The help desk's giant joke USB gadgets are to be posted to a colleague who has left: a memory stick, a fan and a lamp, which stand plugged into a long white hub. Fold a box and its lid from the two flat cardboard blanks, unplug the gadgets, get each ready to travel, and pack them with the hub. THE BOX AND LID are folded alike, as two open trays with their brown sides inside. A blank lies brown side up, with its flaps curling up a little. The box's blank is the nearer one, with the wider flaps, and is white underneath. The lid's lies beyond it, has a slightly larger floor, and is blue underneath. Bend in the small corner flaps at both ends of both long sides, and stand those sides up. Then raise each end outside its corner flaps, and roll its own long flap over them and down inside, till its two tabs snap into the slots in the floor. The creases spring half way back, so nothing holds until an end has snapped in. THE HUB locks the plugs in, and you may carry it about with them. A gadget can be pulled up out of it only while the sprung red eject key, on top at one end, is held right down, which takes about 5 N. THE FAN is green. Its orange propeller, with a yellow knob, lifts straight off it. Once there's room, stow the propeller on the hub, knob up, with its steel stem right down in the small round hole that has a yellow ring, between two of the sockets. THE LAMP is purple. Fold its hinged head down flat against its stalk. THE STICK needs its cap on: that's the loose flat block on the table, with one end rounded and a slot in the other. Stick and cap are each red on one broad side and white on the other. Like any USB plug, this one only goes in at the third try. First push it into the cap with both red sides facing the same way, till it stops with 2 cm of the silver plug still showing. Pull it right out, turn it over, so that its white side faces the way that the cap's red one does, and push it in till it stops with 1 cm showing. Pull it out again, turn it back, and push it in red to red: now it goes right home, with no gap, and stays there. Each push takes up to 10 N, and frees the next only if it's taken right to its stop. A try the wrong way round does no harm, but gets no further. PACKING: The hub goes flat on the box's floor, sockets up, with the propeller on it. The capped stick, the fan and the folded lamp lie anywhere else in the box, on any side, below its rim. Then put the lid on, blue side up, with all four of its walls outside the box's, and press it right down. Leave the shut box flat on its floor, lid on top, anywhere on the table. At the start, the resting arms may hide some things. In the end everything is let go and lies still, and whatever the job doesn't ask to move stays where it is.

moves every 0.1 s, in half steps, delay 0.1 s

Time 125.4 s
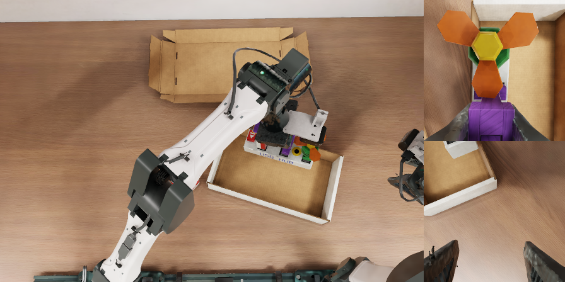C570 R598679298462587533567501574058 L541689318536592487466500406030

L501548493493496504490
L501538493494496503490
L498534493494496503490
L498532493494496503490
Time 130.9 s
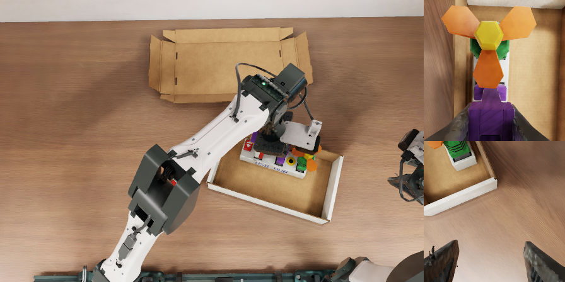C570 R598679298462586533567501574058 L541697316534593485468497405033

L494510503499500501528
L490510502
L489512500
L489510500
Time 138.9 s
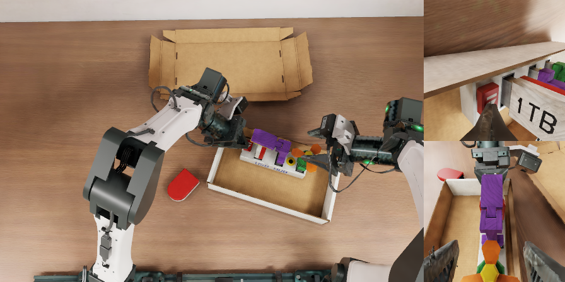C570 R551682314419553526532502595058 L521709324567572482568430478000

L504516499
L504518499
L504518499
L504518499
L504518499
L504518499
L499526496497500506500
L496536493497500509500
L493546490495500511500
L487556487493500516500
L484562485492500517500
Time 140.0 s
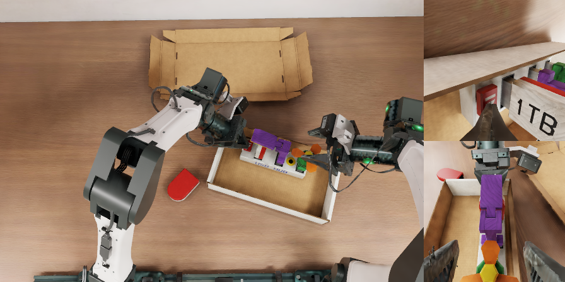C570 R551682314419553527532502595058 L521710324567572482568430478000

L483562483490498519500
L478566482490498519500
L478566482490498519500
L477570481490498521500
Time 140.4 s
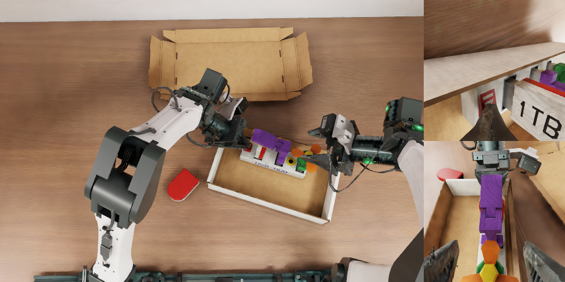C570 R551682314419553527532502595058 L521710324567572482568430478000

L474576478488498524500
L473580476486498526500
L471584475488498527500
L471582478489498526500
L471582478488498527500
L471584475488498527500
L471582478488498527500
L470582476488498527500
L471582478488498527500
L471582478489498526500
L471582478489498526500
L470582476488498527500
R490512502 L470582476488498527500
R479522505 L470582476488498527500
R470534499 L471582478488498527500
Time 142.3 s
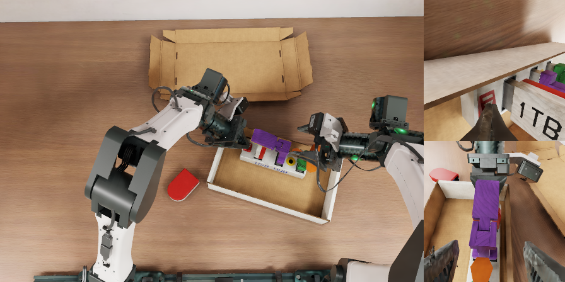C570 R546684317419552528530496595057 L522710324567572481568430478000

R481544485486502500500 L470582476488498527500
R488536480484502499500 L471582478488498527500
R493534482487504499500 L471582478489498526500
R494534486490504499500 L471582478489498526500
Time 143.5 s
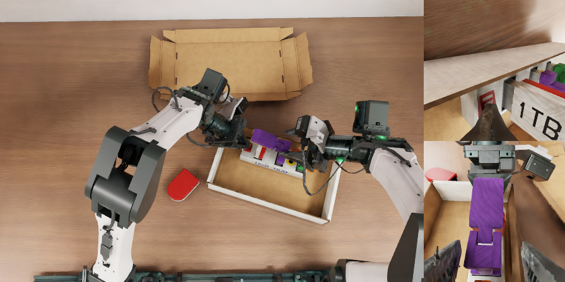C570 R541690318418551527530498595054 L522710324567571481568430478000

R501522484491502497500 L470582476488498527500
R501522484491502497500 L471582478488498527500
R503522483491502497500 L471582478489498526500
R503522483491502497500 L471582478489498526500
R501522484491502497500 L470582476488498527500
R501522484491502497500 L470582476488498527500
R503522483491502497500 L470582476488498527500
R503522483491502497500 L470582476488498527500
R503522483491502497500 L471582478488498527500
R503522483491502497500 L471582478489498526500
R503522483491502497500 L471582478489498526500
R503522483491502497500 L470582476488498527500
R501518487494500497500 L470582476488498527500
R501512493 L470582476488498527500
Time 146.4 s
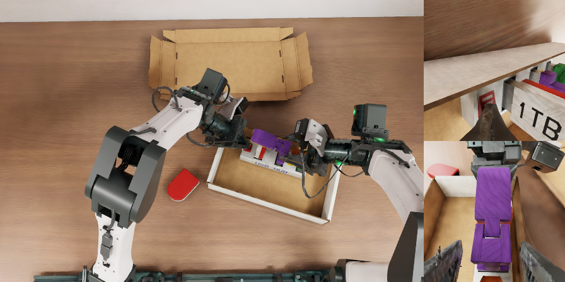C570 R541693316419553526531502595050 L522710324567571481568430478000

R500502500500500500495 L471582478489498526500
R500502500500500500495 L470582476488498527500
R500502500500500500495 L470582476488498527500
R500500500500500500495 L470582476488498527500
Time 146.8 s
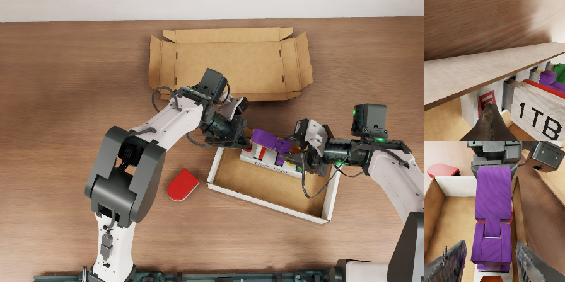C570 R541693316419553525531502595044 L522710324567571481568430478000

R500500500500500500495 L470582476488498527500
R500500500500500500495 L470582476488498527500
R500500500501500499495 L471582478489498526500
R500500500500500500495 L471582478489498526500
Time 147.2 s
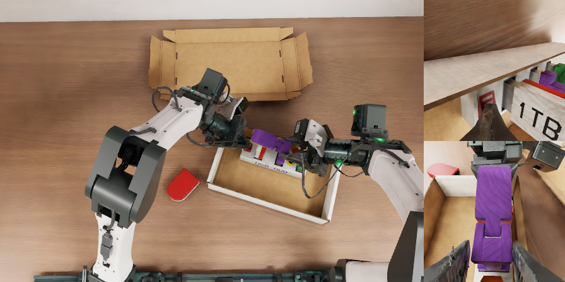C570 R541693316419553525531502595037 L522710324567571481568430478000

R500500500500500500495 L470582476488498527500
R500498500500500500495 L470582476488498527500
R500498500500500500495 L470582476488498527500
R500498500500500500495 L470582476488498527500
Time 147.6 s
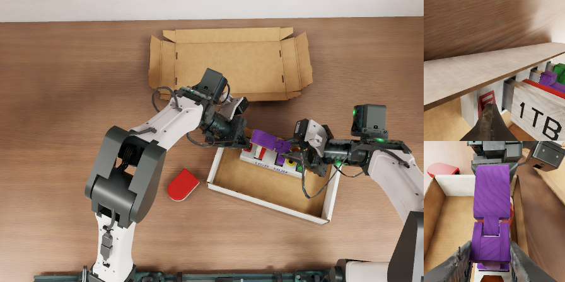C570 R541693316419553525531502595031 L522710324567571481568430478000

R500498500500500500495 L470582476488498527500
R500498500500500500495 L471582478489498526500
R500498500500500500508 L471582478489498526500
L470582476488498527500
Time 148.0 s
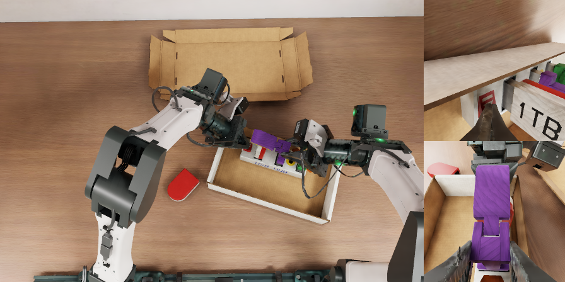C570 R541693316419553525531502595031 L522710324567571481568430478000

L470582476488498527500
L470582476488498527500
L470582476488498527500
L470582476489498526500
L471582478489498526500
L470582476488498527500
R499494501504500501500 L470582476488498527500
R499492501506498503500 L470582476488498527500
R497480500 L470582476488498527500
R497468500 L470582476489498526500
R497454503 L471582478489498526500
R499442504506500503500 L470582476488498527500
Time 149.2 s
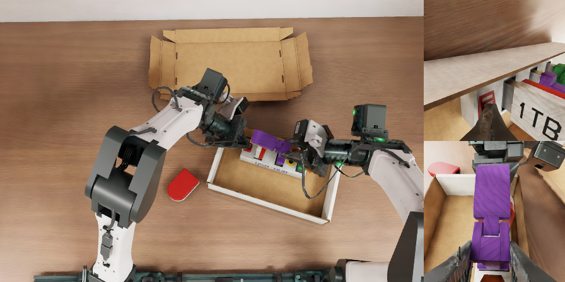C570 R541693316420554525531502595031 L522710324568571481568430478000

R496432507509500506500 L470582476489498528500
R494430509510500507500 L469582478489498528500
R496444510509500508500 L469582478489498528500
R495456511507500507500 L469582478489498528500
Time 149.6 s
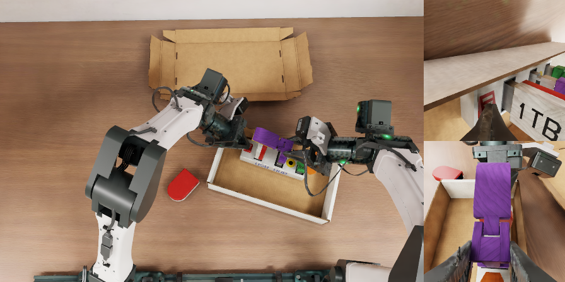C570 R541687315420555524531503595031 L522710324568571481568430478000

R495466511507498507500 L469582478491498527500
R496466513509500506500 L470582479491498527500
R496468513510500507500 L469582478489498528500
R496468513510500507500 L469582478489498528500
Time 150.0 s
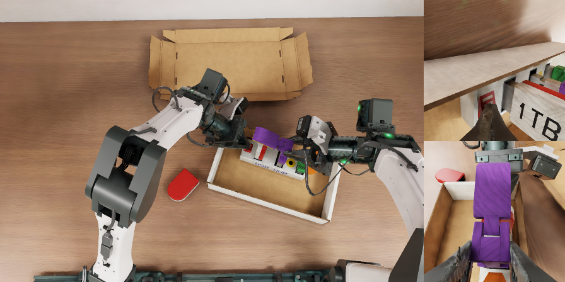C570 R541687315420555524531504595031 L522711324568571481568430478000

R496470513509500506500 L469582478489498528500
R496470513509500506500 L469582478489498528500
R496470513510500507500 L469582478489498528500
R496470513509500506500 L470582479491498527500
R496468513509500506500 L470582479491498527500
R496468513510500507500 L469582478489498528500
R496470513510500507500 L469582478489498528500
R496468513509500506500 L469582478489498528500
R496468513509500506500 L469582478489498528500
R496468513510500507500 L469582478491498527500
R496468513510500507500 L470582479491498527500
R496470513509500506500 L469582478489498528500
R496470513509500506500 L469582478489498528500
R496470513509500506500 L469582478489498528500
R496470513509500506500 L469582478489498528500
R496468513510500507500 L469582478489498528500
R496472510509500506500 L470582479491498527500
R497478509507498504500 L470582479491498527500
R499484507506500503500 L469582478489498528500
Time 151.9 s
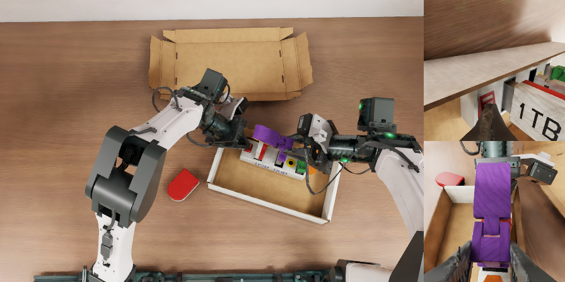C570 R541685315419554525531503595031 L522711324568571481568430478000

R499486507506500503500 L469582478489498528500
R499490504 L469582478489498528500
R499490504 L469582478489498528500
R490478493501500501490 L473562482492498523500
R478468482 L480542486493498519500
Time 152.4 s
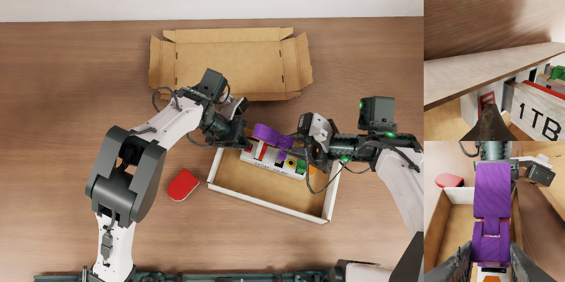C570 R541684315419553525531502595031 L522711324568571481568430478000

R474460467 L486522489496500516500
R477464455 L490502493499500510500
R484476445496502499490 L496484496500500506500
R486486439491502497490 L500468500503500503500
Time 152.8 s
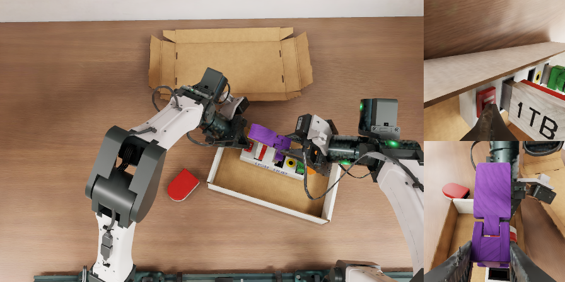C570 R537675310418551527530498595030 L522710324568571481568430479000

R492496445491502497490 L482448505
R496500452493502499490 L466428518506500500500
R498506456493502499490 L457406533513500496500
R498512468493502499490 L467410543520500491500
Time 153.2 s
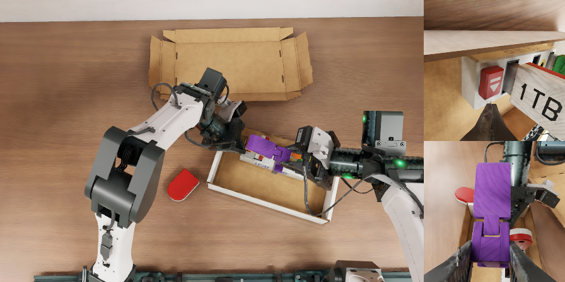C570 R536671303419552527530498595030 L518708320563573474572432484000

R500514480493502499490 L477396533522502491500
R498520487490502499490 L482388513518502493500
R500522489491500497490 L482382507517502491500
R500520492491500497490 L486376503521500490500
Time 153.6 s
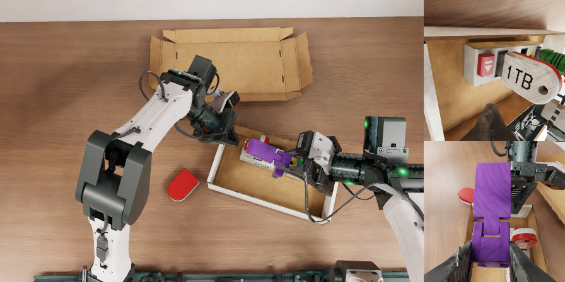C570 R536670301419552527531498595030 L514698322563573475572432483000

R500520492493500499490 L491376494520500491500
R500518492493500499490 L495376485517500491500
R500518492493500499490 L498402493517500491500
R498518493 L500404489514500491500
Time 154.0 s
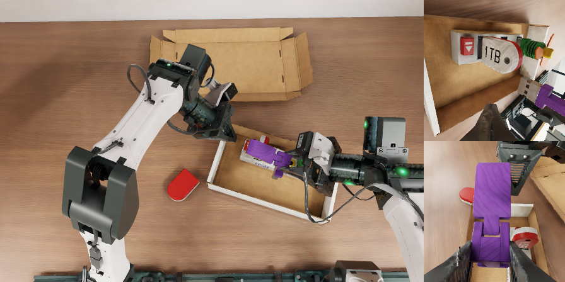C570 R536670301419552527531499595030 L512683319565573478570432480000

R500518494 L501400479510500493500
R498518493 L502386474511498494500
R500518494 L516380469517496494500
R500518494 L526388464520494494500
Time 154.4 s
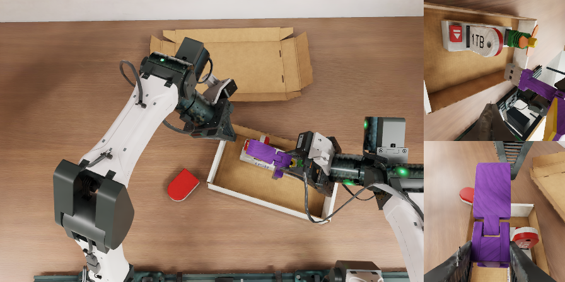C570 R536670301419552527531499595030 L512674315564573477571432481000

R500518494 L526406461515494495500
R500518494 L514432474508492497500
R500518494 L514446483510490498500
R500518494 L515452484508490500500
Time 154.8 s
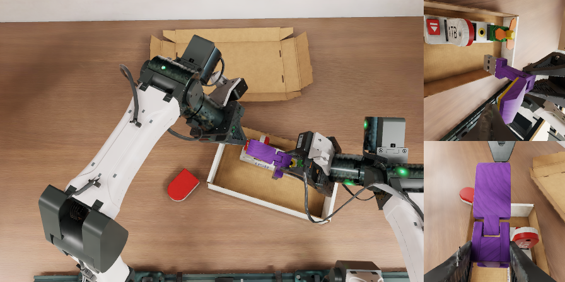C570 R536671300419552527531500595030 L516665310564574481571433479000

R500514494 L519450480510492498500
R500508497 L517450483511492497500
L514454488513492496500
L510458490511492497500
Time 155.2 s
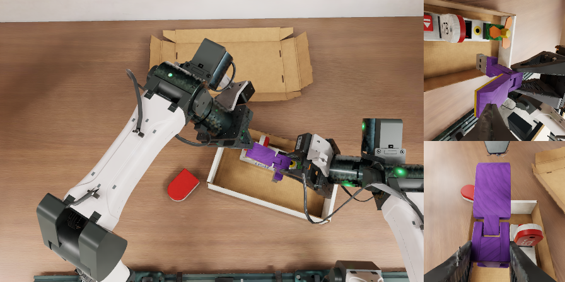C570 R536672300419553526531501595030 L519662307563576484572434478000

L508462489508494497500
L507464487508494497500
L508464489508494497500
L504464490508494497500
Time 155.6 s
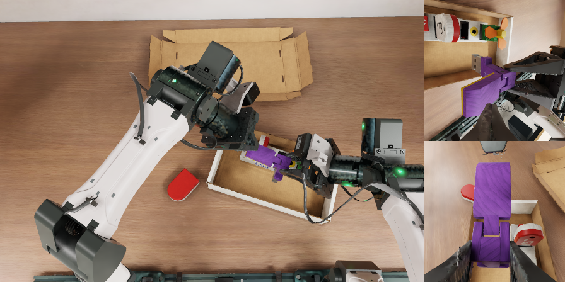C570 R536672300419553526531502595030 L522661305563577486574436479000

L501466493507496496500
L499468499508496494500
L499468499508498494500
L497468497508498494500
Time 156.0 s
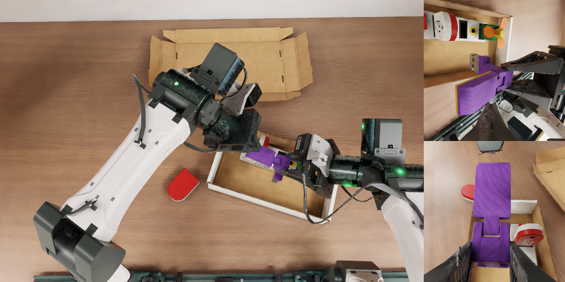C570 R536673300419553526531502595030 L522661305562577487574436479000

L497468497508498494500
L497468497508498494500
L497468497508498494500
L497468497508498494500
L499468496508498494500
L499472496507498496500
L499482499
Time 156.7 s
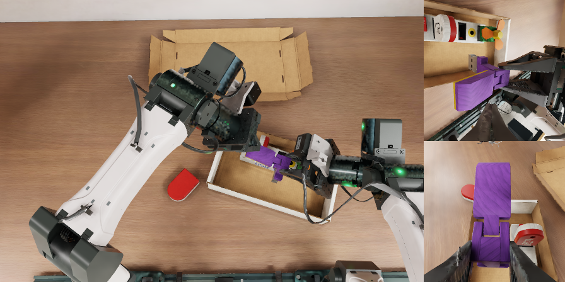C570 R536673300419553525531502595030 L522658305564576489574436479000

L501490501
L501492501
L501492501
L501492501
L501492501
L501492501
L501492501
L501492501
L501492501
L500494500
L500496500
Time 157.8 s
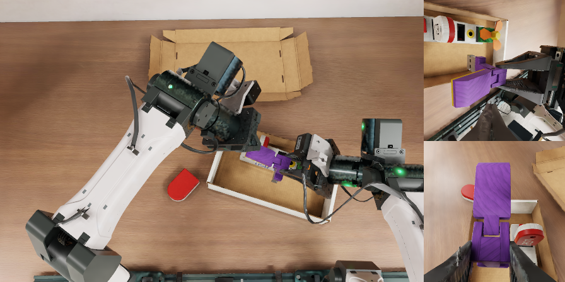C570 R536673300419553525531502595030 L522657305564576490573436478000

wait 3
L501518499
L504538496
L494560492496500499500
L486574489489500500500
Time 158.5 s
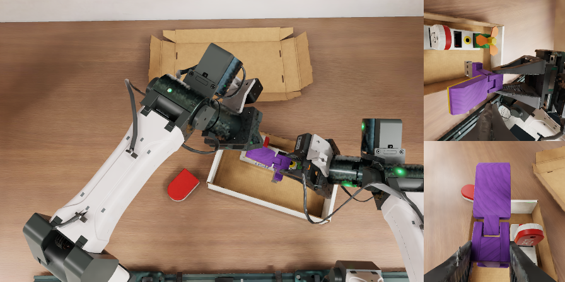C570 R536673300419553525531502595030 L523658306566575493571434475000

L481574490487500496500
L481566493487502493500
L483560492487502487500
L488562489487504485500
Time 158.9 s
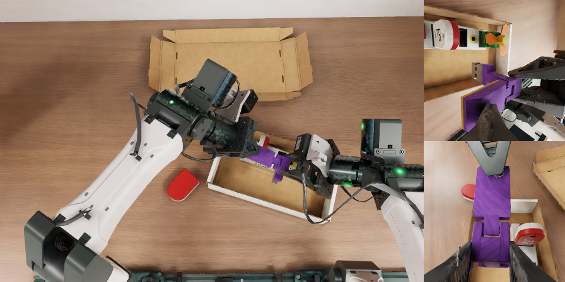C570 R536673300420554525531502595030 L522667306568573493570432477000

R499496499 L495566485484504485500
R497494500 L502566480483504483500
R497494500 L512562476483504483500
R497494500 L516560471479502485500
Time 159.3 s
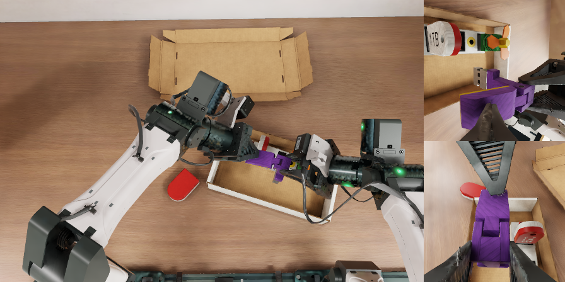C570 R536673300420555526532502595030 L523674306575566492562426476000

R497494500 L522552469479502488500
R497494500 L523548467477502489500
R496494499 L519544466479502493500
R496492499 L519542463477504498500
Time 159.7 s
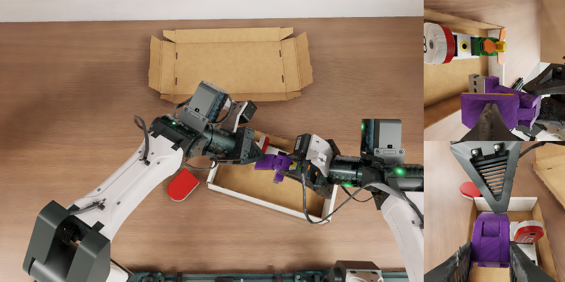C570 R536673300420555526532502595030 L527678306580559492556420478000

R496494499 L519538463479504499500
R496492499 L521538464482506499500
R497494500 L516540466480506500500
R497494500 L516540469482506502500
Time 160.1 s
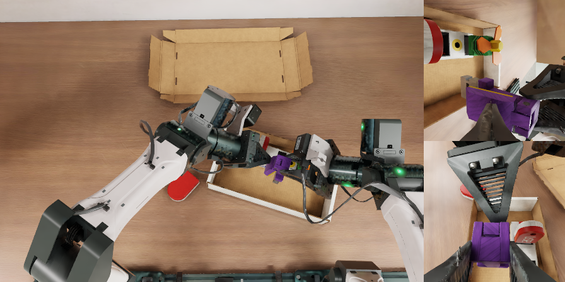C570 R536673300420555526532502595030 L530678305582557492555419479000

R497494500 L516538469483506503500
R497494500 L519538469484506502500
R496492499 L518536467484506502500
R496492499 L515534467484508502500
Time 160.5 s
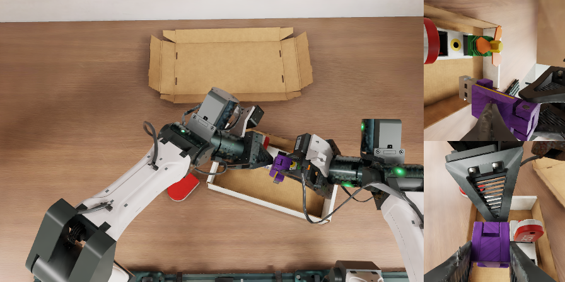C570 R537674300421556526533502594030 L532680305581558493556419481000

R491488497503496506490 L514532466484510502500
R491488497504496507490 L514530466484510499500
R491488497504496507490 L512530467484510499500
R491488497504496507490 L511530466484512499500
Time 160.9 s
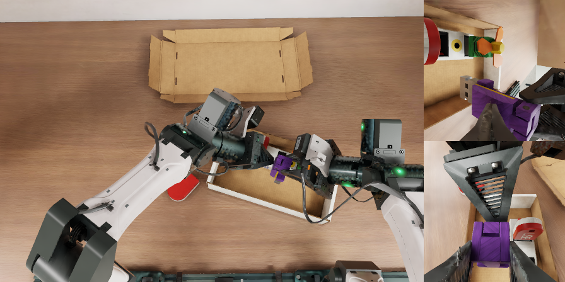C570 R537674300422556526533502594030 L532680305581558493556419482000

R491488497504496507490 L512530464486512500500
R491488497503496508490 L512530464487512499500
R491488497504496507490 L512530467487512499500
R491486497504496507490 L511530466486512500500
R491486497504496507490 L511530466487512499500
R491486497504496507490 L477524478487512499500
R491486497504496507490 L440520490487512499500
R491486497504496507490 L414516503487512499500
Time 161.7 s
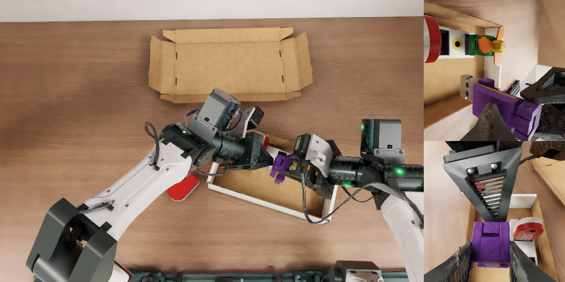C570 R536674300421556526532502595030 L530681303580559491557419483000

R497492500 L403506526497508494500
R503506497497500480490 L427510544504512496500
R507518493491500458490 L454520559510516501500
R515524495488502441490 L480548572509520508500
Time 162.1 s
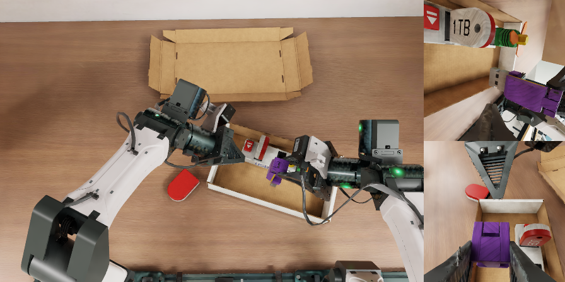C570 R534674297420556521529506596030 L516682308578561487559421488000

R524522509492506431490 L490576579506518517500
R531530514490508427490 L494588586506516523500
R536534515490510424490 L490592588508514527500
R540536519492510422490 L487570560506510520500
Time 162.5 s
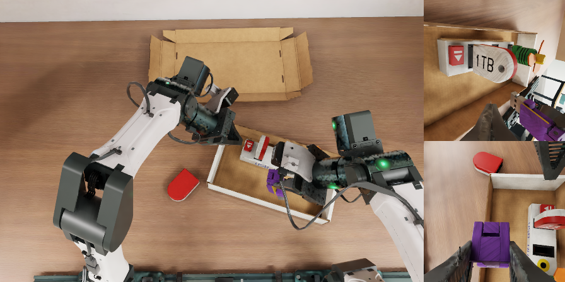C570 R533677293439578510525508596030 L516690321572567482565426481000

R541536521492510422490 L484548531503506511500
R543538525494510422490 L483528512500504506500
R544540526496510424490 L486524506
R544540529496508424490 L487526504
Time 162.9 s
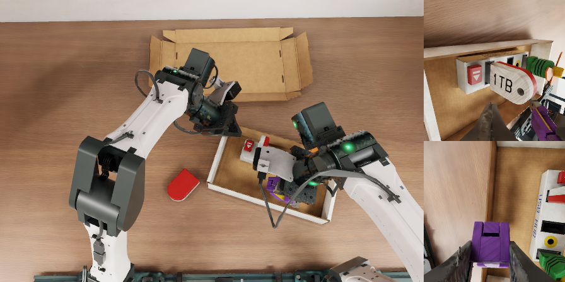C570 R534685292469595499526510596030 L516694326567572483568431476000

R544538532497508422490 L487528502494500503500
R542540532499506424490 L487528502493500504500
R540540533500504425490 L487528502492500503500
R537542533503504436490 L487526502493500502500
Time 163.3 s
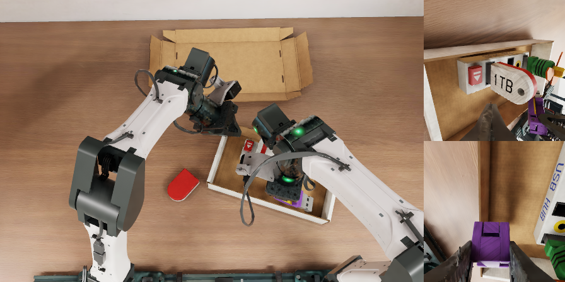C570 R536694291504599488528511595030 L515694326567572483568431475000

R535542533508502446490 L487528502493500502500
R532544531511500463490 L489528500493500502500
R526548531514500474490 L489528500493500502500
R527558524512498481490 L489528500493500502500
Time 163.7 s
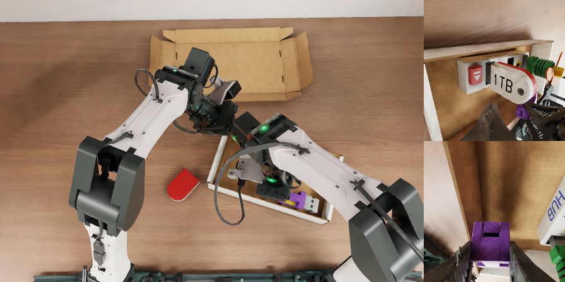C570 R537702292523596484531508595030 L515694326567572483568431475000

R533566512507498481490 L489528500493500502500
R531546508504498482490 L489528500493500502500
R530522509505498483490 L490526499493500502500
R528510511505498483490 L494518497
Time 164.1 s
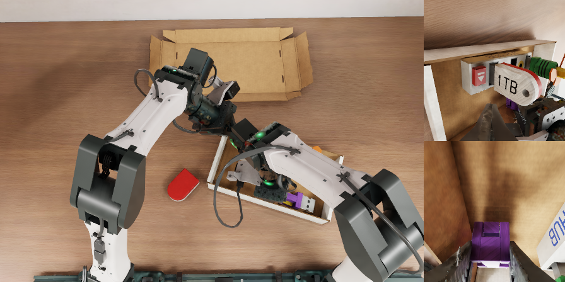C570 R538710293524596486532506595030 L514696327567572482569431476000

R528510511504496484490 L499508496
R528510511504496484490 L500504494
R528510511504496484490 L500502494
R528510511504496484490 L500502494
R528510511504496484490 L500502494
R528510511504496484490 L500502494
R527510509504496484490 L500502494
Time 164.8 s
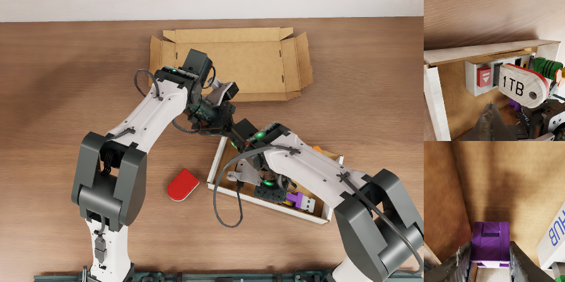C570 R538710293524596486532506595030 L514697327566573482569431477000

R524508507504496484490 L500502494
R523508508504496487490 L499502496
R521508507504496487490 L499502496
R519508507503498489490
